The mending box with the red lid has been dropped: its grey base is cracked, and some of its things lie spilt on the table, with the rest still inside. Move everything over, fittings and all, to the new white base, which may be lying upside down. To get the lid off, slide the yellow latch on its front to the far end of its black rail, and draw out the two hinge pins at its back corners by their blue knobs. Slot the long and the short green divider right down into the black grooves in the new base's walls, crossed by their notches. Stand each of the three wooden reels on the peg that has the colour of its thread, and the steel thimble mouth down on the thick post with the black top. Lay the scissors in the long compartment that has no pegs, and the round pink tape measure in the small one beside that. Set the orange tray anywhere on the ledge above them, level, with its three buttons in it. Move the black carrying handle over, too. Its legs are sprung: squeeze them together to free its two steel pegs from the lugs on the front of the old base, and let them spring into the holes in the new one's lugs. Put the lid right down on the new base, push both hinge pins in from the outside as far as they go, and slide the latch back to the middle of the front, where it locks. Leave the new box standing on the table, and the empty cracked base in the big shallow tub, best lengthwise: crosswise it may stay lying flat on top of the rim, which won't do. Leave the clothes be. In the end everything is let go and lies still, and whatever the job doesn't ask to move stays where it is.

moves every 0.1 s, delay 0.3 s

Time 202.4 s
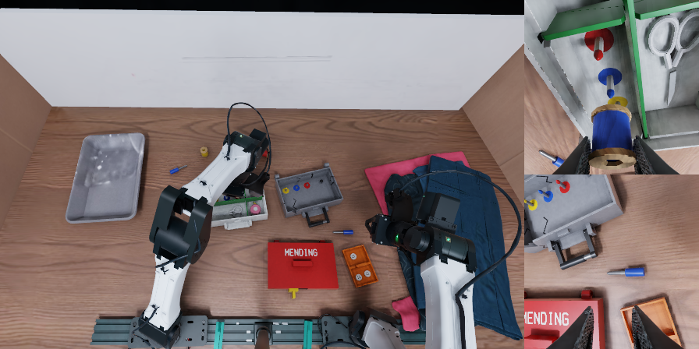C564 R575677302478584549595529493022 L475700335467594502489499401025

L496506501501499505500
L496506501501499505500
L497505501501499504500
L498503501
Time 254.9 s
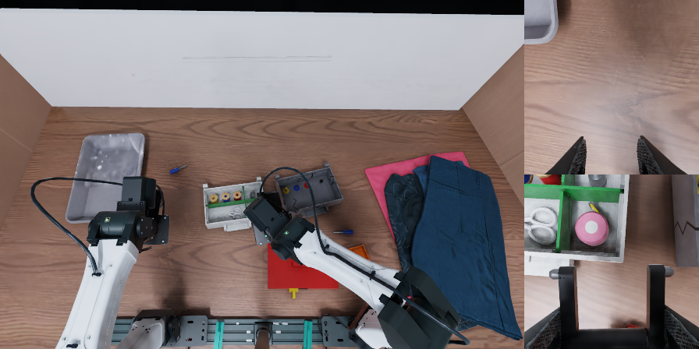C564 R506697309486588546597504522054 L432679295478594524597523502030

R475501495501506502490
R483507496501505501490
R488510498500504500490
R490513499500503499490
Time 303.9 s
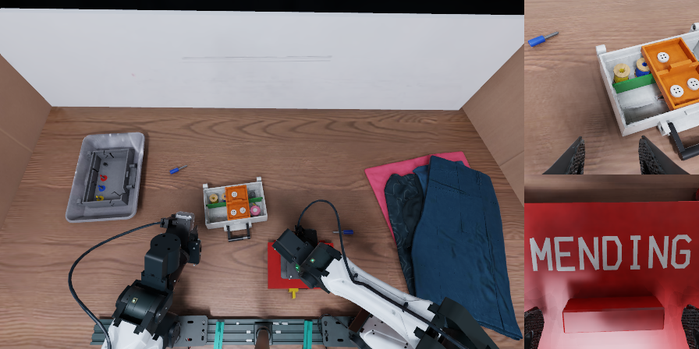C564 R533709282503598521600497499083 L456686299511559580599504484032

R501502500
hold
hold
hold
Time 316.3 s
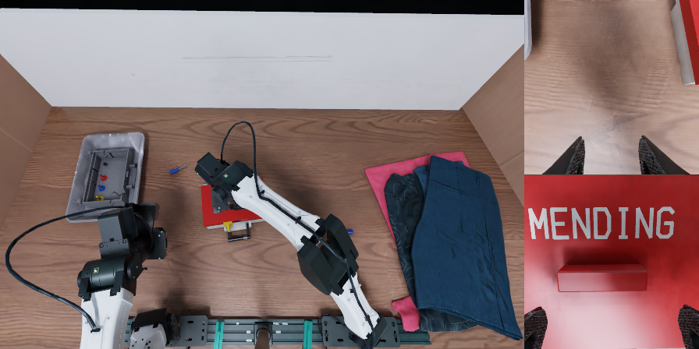C564 R484696324497597523599500515079 L435682293496586550600506498032

R495490474498502504460 L499491503
R498497481498502503460 L500492503
R497499484499501503470 L500496502
R496498485500501503488
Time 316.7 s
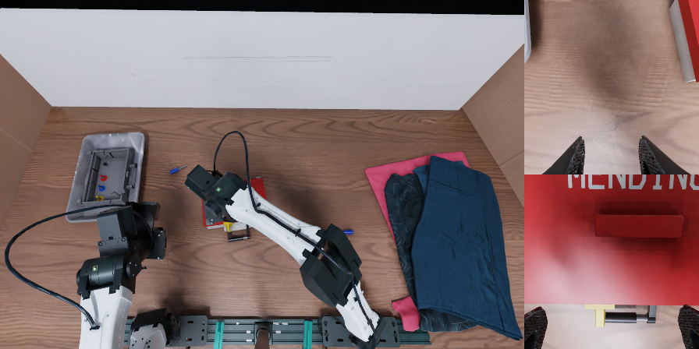C564 R481694314495598521599502516058 L434681294496586551600507495032

R496495486500500503494
R496494488
R496493489500500503500
R496493489
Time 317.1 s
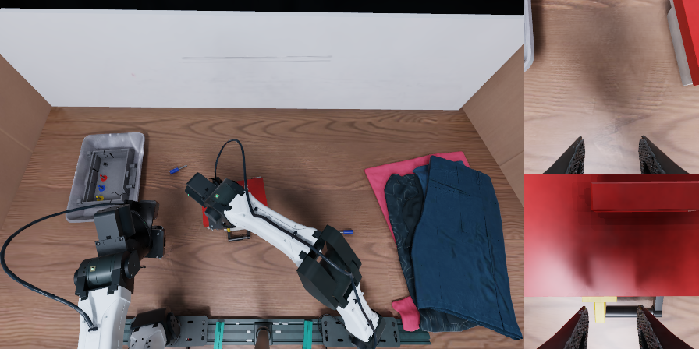C564 R481698312496598519599501515028 L434680294497586552600507495032

R496494488
R497494489
R497492491
R497488493500501503500
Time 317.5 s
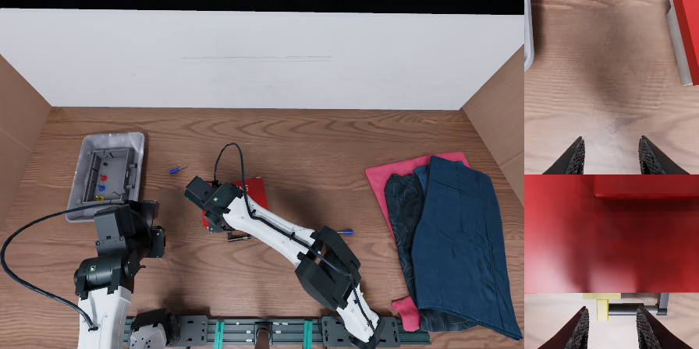C564 R480700310496598518599501515028 L434680294497586552600507495032

R497488494501500503500
R497488494501500503500
R497487494501500503500
R497488495501500503500
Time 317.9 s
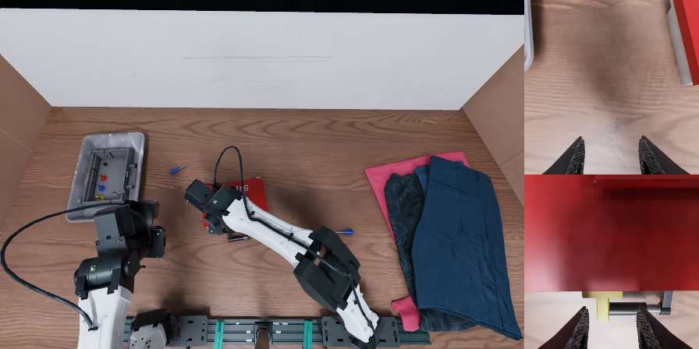C564 R480701309497598518599501515028 L434680294497586552600507495032

R498489497
R500494498
hold
R501502499
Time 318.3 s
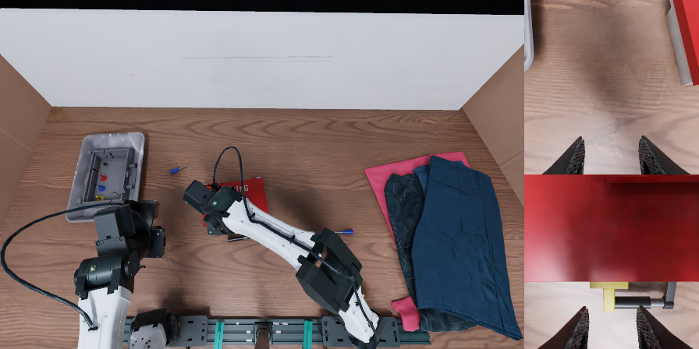C564 R479699308495598518599503515028 L434680294497586552600507495032

hold
hold
hold
R499506499499500499500
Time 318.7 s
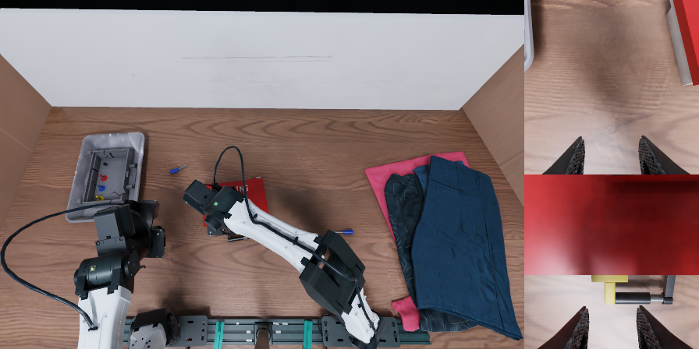C564 R480698308494598518599503515028 L434680294497586552600507495032

R498512498498500498500
R498516498498500497500
R498520498498500497500
R499522499497500496500
R501522499497500496500
R501521499497500496500
R501520500497500496500
R501523500497500496500
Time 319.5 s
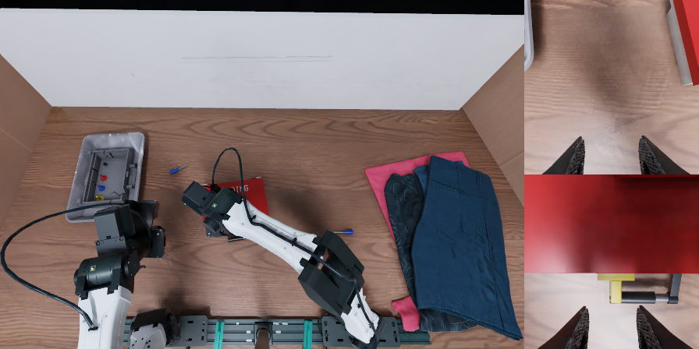C564 R479699307494598518599504515028 L434680294497586551600507495032

R501522500497500496500
R501523500497500496500
R501524500497500496500
R501523500498500496500
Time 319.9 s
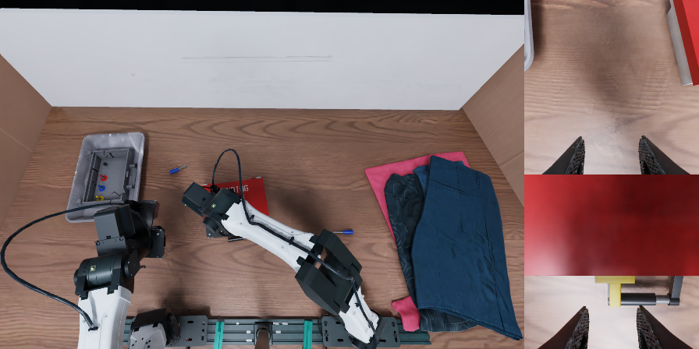C564 R479701307495598517599503515028 L434680294497586551600507495032

R502521500498500496500
R502518499498500496500
R502518500498500496500
R502518500498500496500
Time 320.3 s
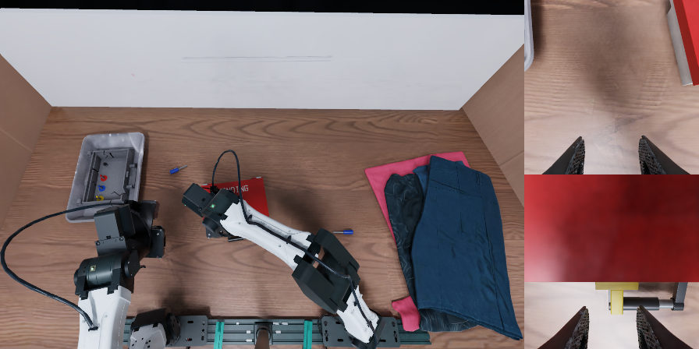C564 R478702307495598517599502515028 L434680294497586551600507495032

R502518500498500496500
R501514500498500497500
R500506501
hold
R499498502
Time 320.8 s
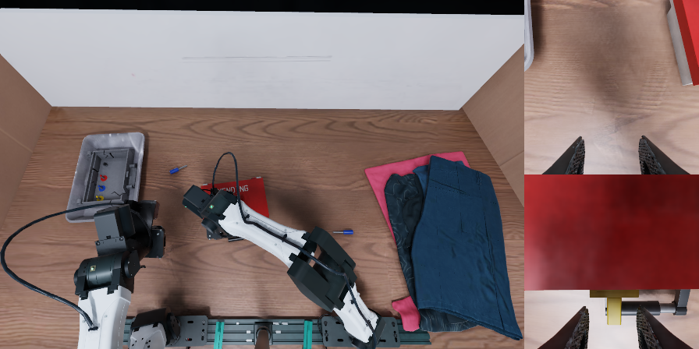C564 R479707307498599515599499515028 L434680294497586551600507495032

R499498502
R499498502
R499498502
R499498502
R499498501
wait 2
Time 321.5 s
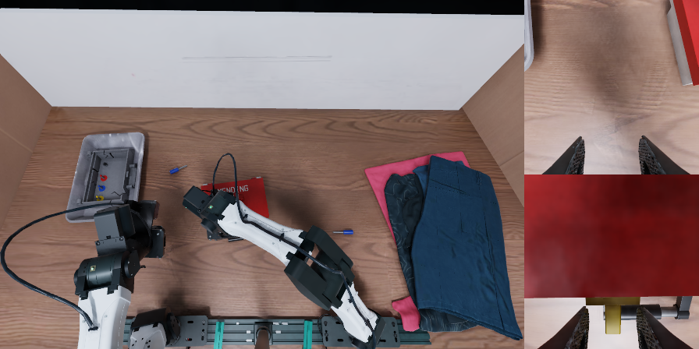C564 R479707307498599514599499515028 L434680294497586551600507495032

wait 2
R506500501
R511500502
R515501501
R519500501
R519494502
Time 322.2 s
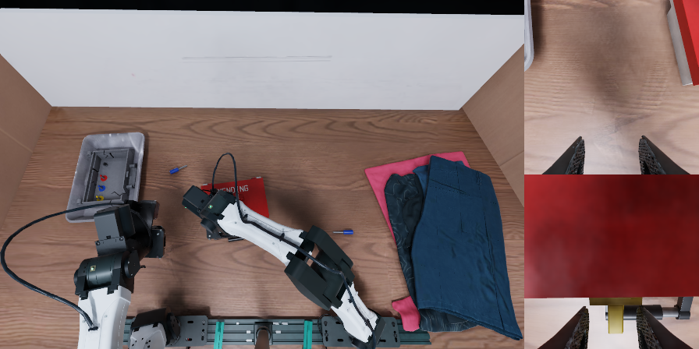C564 R479707307498599515599500515028 L434680294497586551600507495032

R516488503502499503500
R515486503502499503500
R515487503
R515487503
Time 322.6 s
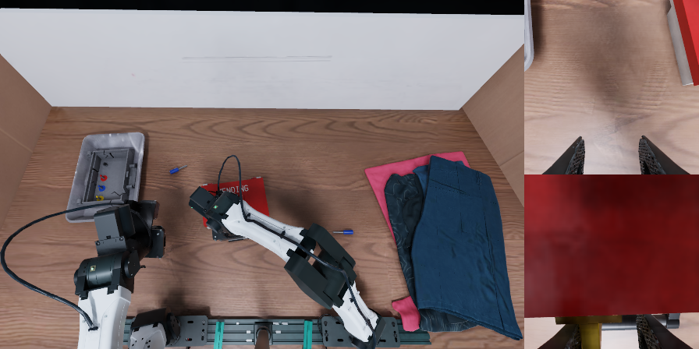C564 R483711307500599513599498515028 L434680294497586551600507495032

R515488503
R513488503
R510487502
R507488502
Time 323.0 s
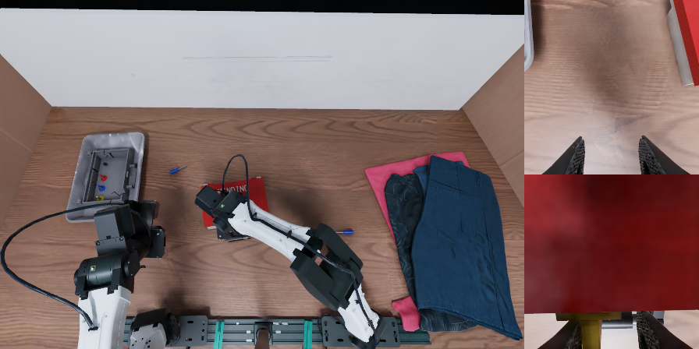C564 R486710307499599513599499515028 L434680294497586551600507495032

R506488502503500502500
R506488502502500502500
R506488502
R505489502
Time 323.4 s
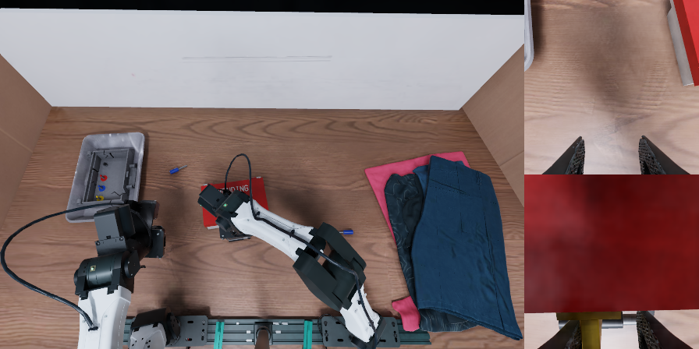C564 R487710307499599513599499515028 L434680294497586551600507495032

R504494501
R503499500
R502501499
R502502499
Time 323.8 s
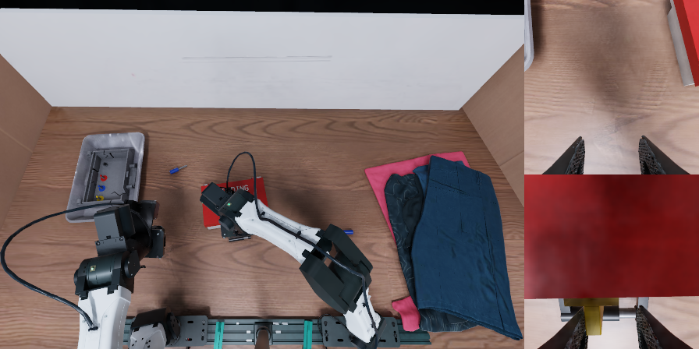C564 R488707308497599514599501515028 L434680294497586551600507495032

R501502500
R501501500
hold
R498496501501500500500 L498504514498506500505
R496491501502500502500 L496508528497512501505
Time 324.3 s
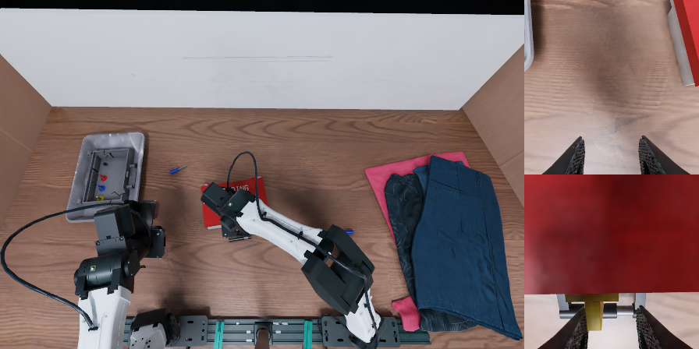C564 R489707308497599514599501515028 L434680294497586551600507495032

R494488502503500503500 L496508533498515501500
R493484502504500504500 L499508535498519501500
R491481501504500504500 L499505538500521501500
R490483500503500504500 L500504537501520501500
R490483500503500504500 L500506536500521501500
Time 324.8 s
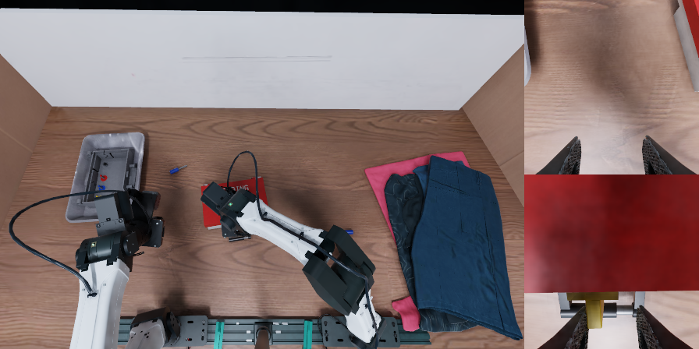C564 R488706308496599516599501515028 L432684301500589546599507487036

R489481500503500505500 L500506539500522501500
R488480500503500505500 L499505538500520501500
R497478498502496504500 L500507537500521501500
R505477497501492502500 L499507540500522501500
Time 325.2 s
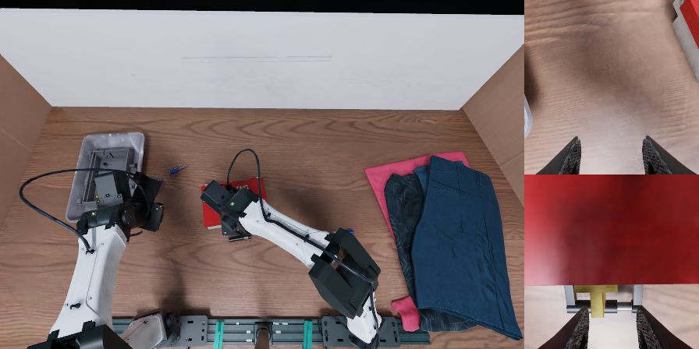C564 R488702309495598518599503515028 L430687313506590542595508469036

R508479496500491501500 L500507535500520500500
R515486496500486500500 L500509535499520500500
R521495496499482499500 L500509536498521500500
R520499496499482500500 L500509534499520500500
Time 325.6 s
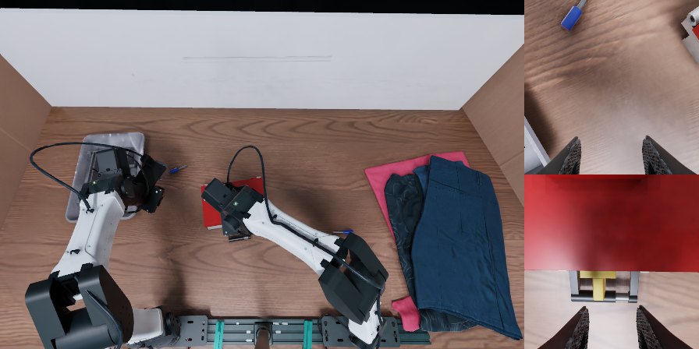C564 R490695308492598521598504520028 L427690328512592538586509450036

R523499497500480501500 L501511533499521500500
R527499498500478502500 L501510534499522500500
R525499497500479502500 L501510532499520500500
R526500498500478502500 L503511528499520500500
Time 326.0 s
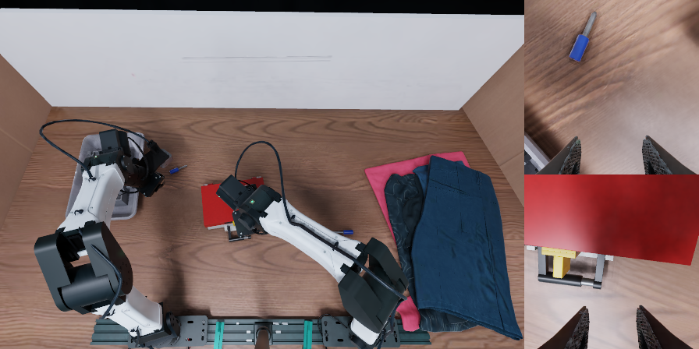C564 R498695308493598520595501532028 L425693338516593532577508437036

R527501497500477502500 L504511525499521499500
R527502497500478501500 L505511524499520499500
R527501498500478502509 L507522523499518499500
R528502498501477502509 L509532522498516498500
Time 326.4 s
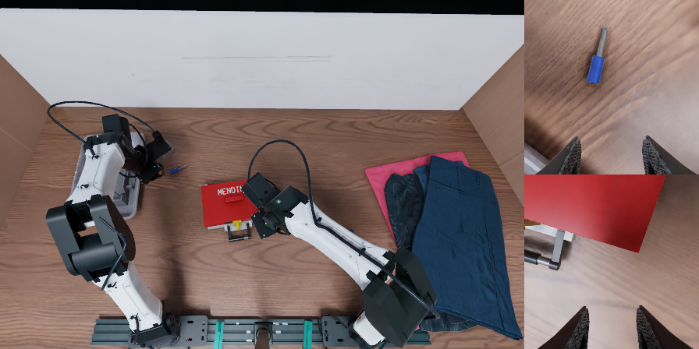C564 R510695308490598519588500547028 L422696348519595525565507424036

R526502498500477503500 L511536519497514498500
R527502498501476503500 L513527511497510497500
R528502499501475503500 L513513505499507497500
R525502498501476503500 L511502503501505497500
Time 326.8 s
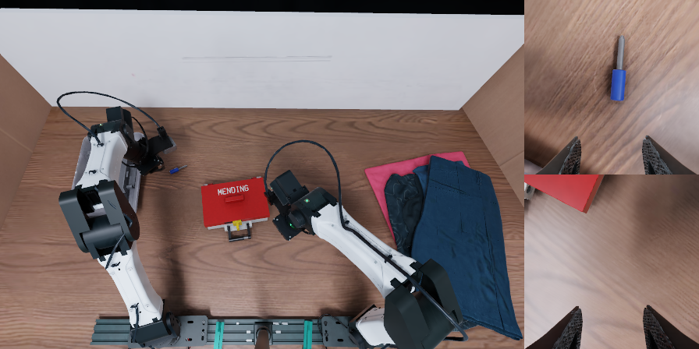C564 R524695307489598518579498562036 L421702356521596520553506416036

R525502499501475503500 L510500503501504497500
R526502499502475503500 L510501502501503497500
R525502499502476503500 L510501502500503497500
R526502498502475503500 L510502501500503497500
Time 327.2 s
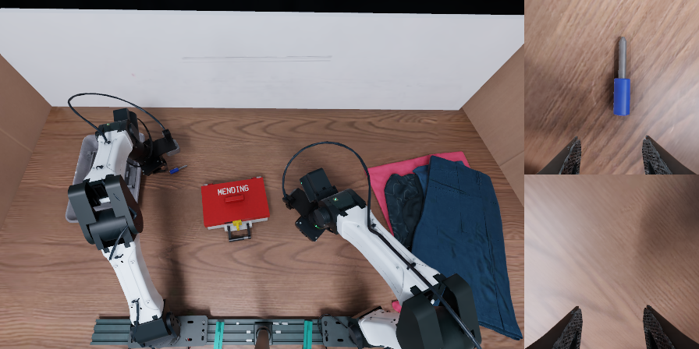C564 R537696307487598517566496575036 L421707358522596517549504413036

R527503498502474504500 L508503501
R525503498501476504500 L504503500
R525503498501474504500 L501503499
R526503498502473504500 L500503499
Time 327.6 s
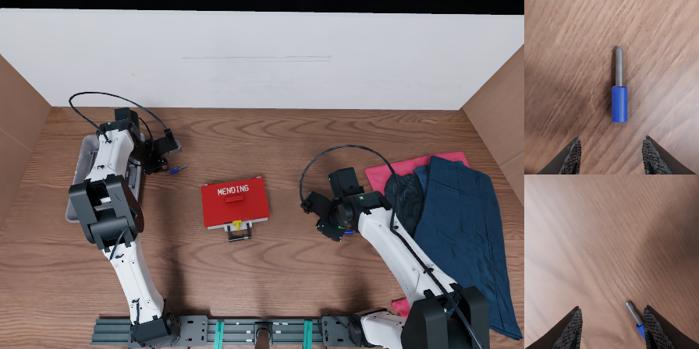C564 R550697307484597517552494585036 L423707359524595517547504412036

R522504499502475504500
R519506500503474504500
R516508501502473505500
R511509501501477505500
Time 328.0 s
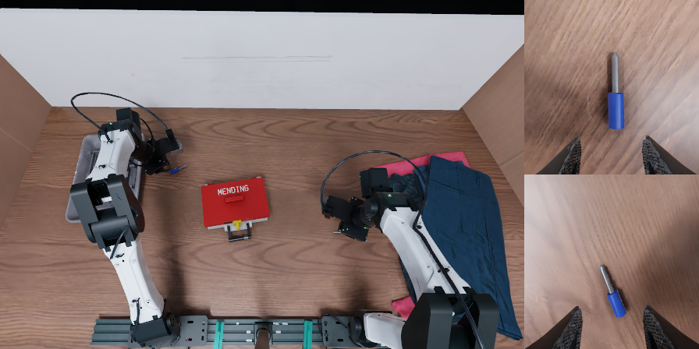C564 R563697306482597516535491593036 L424707359526595517546503411036

R504512502500481505500
R499513505500485506500
R497515505499489506500
R496514505499492506500
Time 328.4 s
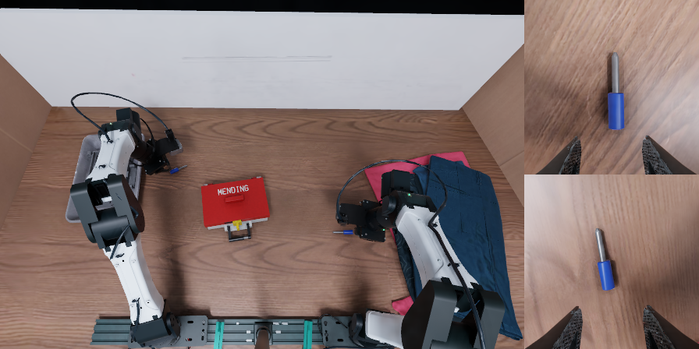C564 R572700305480597513514490599036 L424707359526595517546503411036

R495512505500493506500
R495512504499495506500
R495513503498495506500
R495514502498496506500
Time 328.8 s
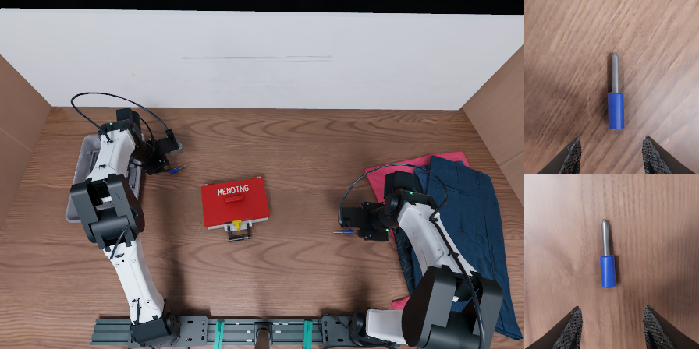C564 R573703305478597510506491599036 L424707359526595517546503411036

R495513503499496506500
R493510502499497506500
R492508501498498506500
R491507502499499506500
